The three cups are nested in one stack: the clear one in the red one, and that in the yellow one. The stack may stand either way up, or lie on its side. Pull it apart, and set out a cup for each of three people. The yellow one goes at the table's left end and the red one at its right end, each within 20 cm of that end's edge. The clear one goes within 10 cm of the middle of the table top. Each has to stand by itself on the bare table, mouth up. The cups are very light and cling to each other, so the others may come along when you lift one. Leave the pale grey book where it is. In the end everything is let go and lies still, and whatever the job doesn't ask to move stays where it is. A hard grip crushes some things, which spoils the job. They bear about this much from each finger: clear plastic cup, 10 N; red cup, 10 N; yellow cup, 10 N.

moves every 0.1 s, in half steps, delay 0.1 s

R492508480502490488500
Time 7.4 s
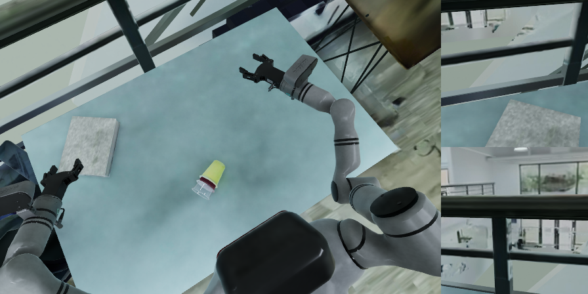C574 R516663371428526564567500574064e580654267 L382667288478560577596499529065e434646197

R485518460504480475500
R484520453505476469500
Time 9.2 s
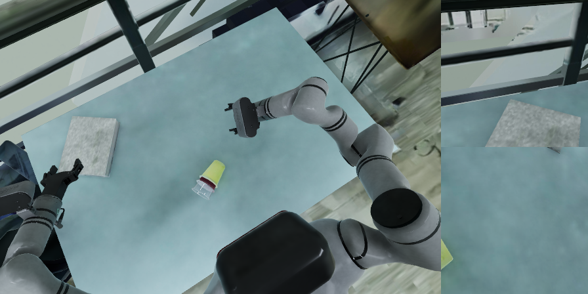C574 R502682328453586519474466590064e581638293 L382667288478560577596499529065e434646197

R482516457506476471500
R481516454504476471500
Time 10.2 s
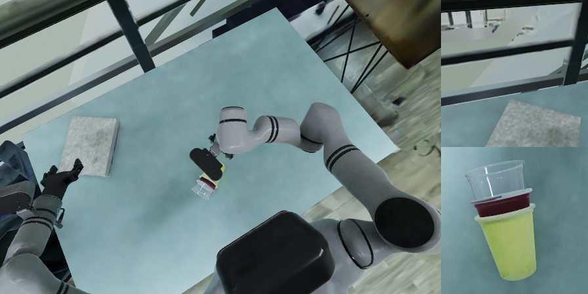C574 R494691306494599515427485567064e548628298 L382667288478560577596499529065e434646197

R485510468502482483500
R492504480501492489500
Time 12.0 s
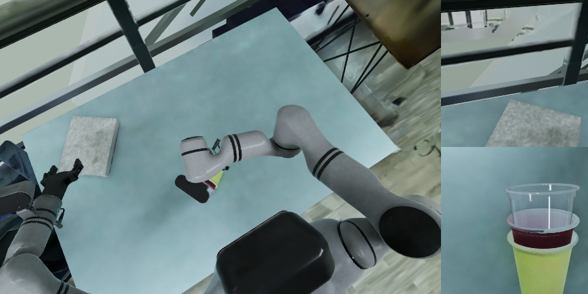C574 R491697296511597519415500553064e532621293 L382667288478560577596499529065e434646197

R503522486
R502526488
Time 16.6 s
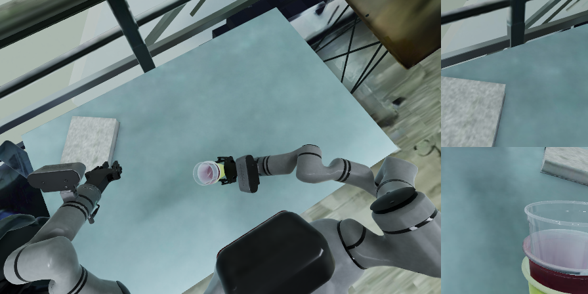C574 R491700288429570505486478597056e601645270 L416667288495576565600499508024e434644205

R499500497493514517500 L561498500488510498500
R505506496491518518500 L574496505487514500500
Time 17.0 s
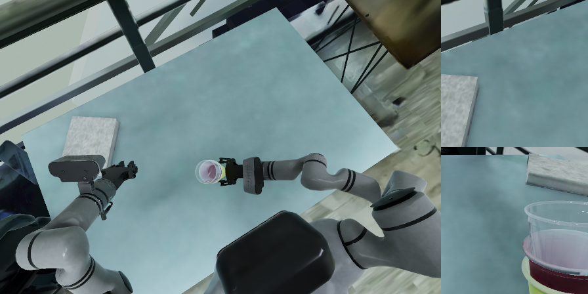C574 R491700288423563509497481598056e604645261 L428667289501581558600498501024e434642211

R499500497494514515500 L556498500489510499500
R505504498493518517500 L572496504487516500500
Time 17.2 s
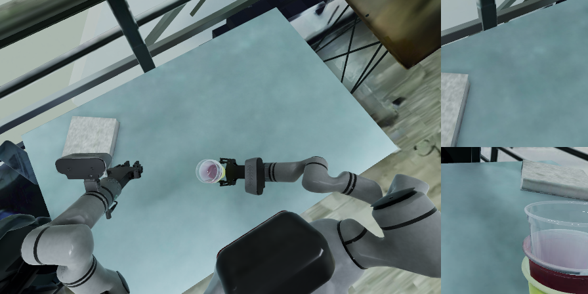C574 R491700288420559512502483599056e606645258 L432667289503583556600497499024e433641212

R504502497494510511500 L546498504491510500500
R504504500494510511500 L548498503494510499500e491482518
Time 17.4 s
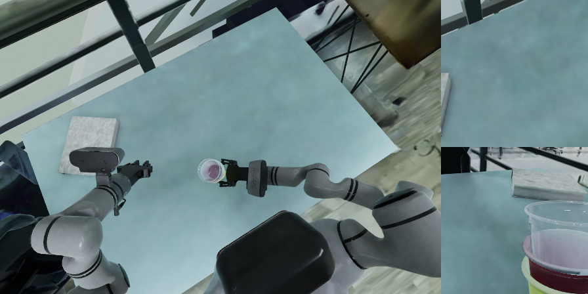C574 R491700287418555515508485599056e607644255 L439667289505585552600497494024e433639216

R503502499494514515500 L563500501490510497500e490476524
R505504498493518517500 L571496503488514498500
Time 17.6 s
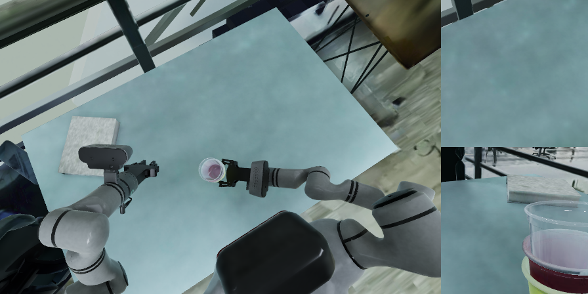C574 R491700287415551517512488598056e608644255 L444667289508587549600496492024e433637218

R504502500496512512500 L542496502491510500500
R504506500495510509500 L546496502493510501500
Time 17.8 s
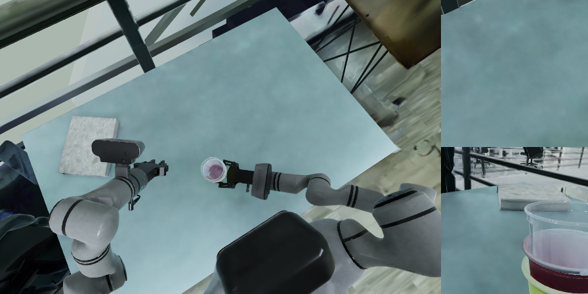C574 R491700287414546521518491598056e609643254 L450667289510589545599495488024e433635221

R502504501495512513500 L561500500489512499500e499472531
R503506499493514517500 L577498504488516498500e498464538
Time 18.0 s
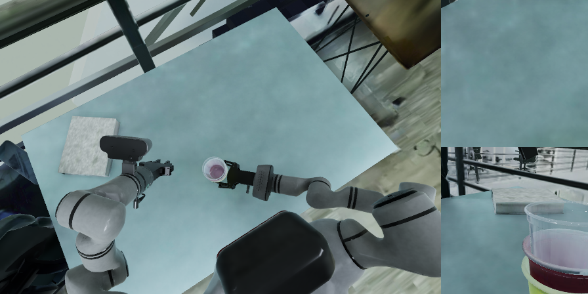C574 R491700287413543523523493597056e609642255 L455667289512590542599494485024e434633224

R503504504497508510500 L541496503494508499500
R503508504500506504500 L544494503494508499500
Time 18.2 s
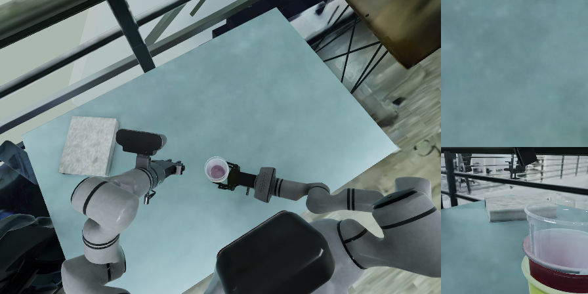C574 R491701286412539526527497596056e609642258 L462667289514592537598493481024e434630228

R502514501498508508500 L561498500488510498500
R500518496496506507500 L572498501488516498500e514464539
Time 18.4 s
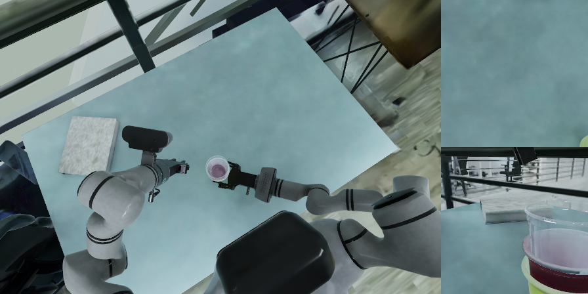C574 R492702287412537529530498595056e609642259 L466666289516593534597491479024e436628231

R497508501 L547498500492510498500e498468521
R497508501501502503500 L532496503496506500500
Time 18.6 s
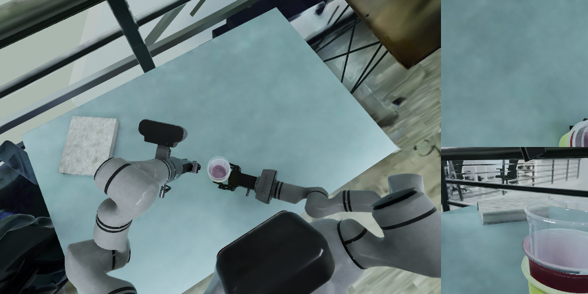C574 R492704287411536530532499595056e607643260 L473667289518594529596489474024e437625234

R498510499 L535498502494506499500
R499510497 L538498502494508499500
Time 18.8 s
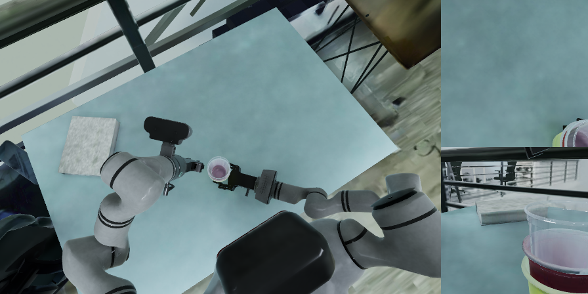C574 R492705287411535531532499595056e607643260 L476666289519595527596489473024e438623236

R498506499 L531498501496506500500e502476514
R498506499 L525500500496506500500e494476511
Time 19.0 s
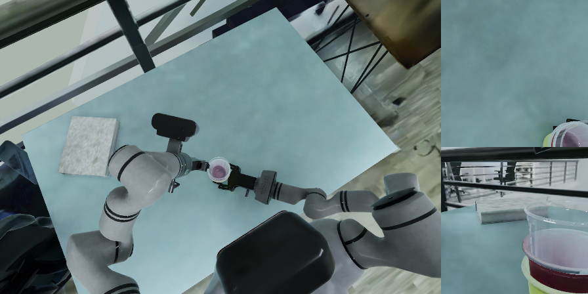C574 R492706287411535531533499595056e606644260 L480666289520595524595488471024e439621238

R499506497 L514498503
R499506497 L512498502498502499500
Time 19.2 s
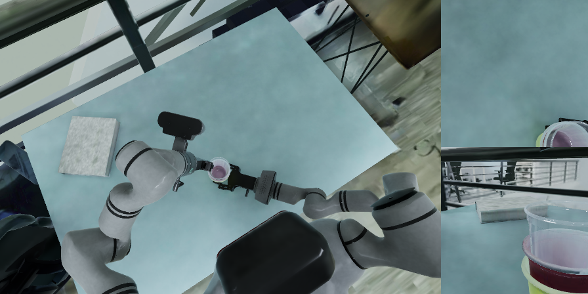C574 R492706287411535531533499595056e606644261 L482666290520595523594487470024e439619239

R498504499 L516498499
R498504499 L518500500498504499500
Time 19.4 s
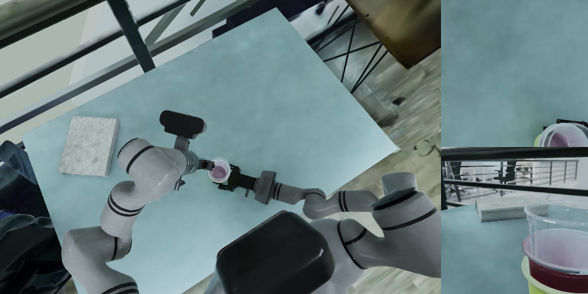C574 R492707287411535531533499595056e605644261 L483666290520595522594487470024e440619240

R499504497 L518500500496504500500e500484509
L512500499e497484505
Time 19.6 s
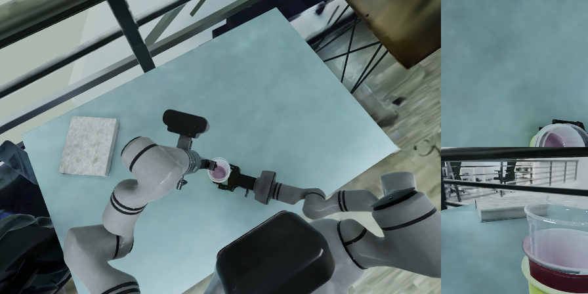C574 R492707287411535531533499595056e605644261 L485666290521596521594486468024e440618240

L502496501
hold
